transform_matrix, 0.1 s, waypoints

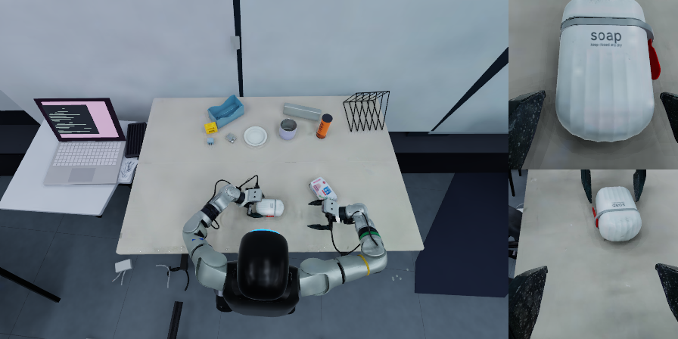R 244 -174 100, 6 88 -47, 100 -8 -1, 81. L 293 9 31, -1 -76 -64, -100 1 1, 81. Camera -85 20 1071, 46 3 -89, 6 -100 0
right matrix: 0.051 0.997 0.064 0.244 0.467 -0.081 0.880 -0.174 0.883 -0.015 -0.470 0.100; gripper: 0.081
left matrix: 0.004 -1.000 -0.011 0.293 -0.644 0.005 -0.765 0.009 0.765 0.010 -0.644 0.031; gripper: 0.081

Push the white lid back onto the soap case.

right matrix: 0.044 0.997 0.061 0.244 0.472 -0.074 0.878 -0.173 0.880 -0.010 -0.474 0.100
left matrix: 0.009 -1.000 -0.016 0.293 -0.641 0.007 -0.768 0.048 0.768 0.017 -0.641 0.089; gripper: 0.082
